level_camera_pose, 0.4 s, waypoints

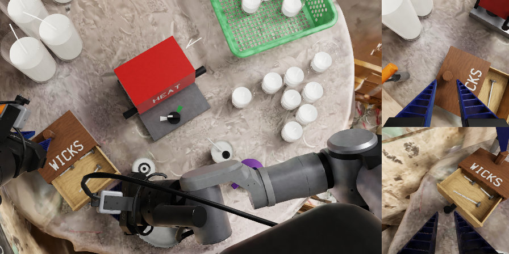R -180 975 34, -77 64 2, 3 0 100, 30. L -324 945 170, 23 84 49, 91 -1 -41, 37. Camera 1044, 0 98 20, 100 0 0
R455744258423564502503500600030 L419736292523584549591499459037

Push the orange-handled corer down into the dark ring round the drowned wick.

R470734266420558510512499599055 L425728299524562575596497471028
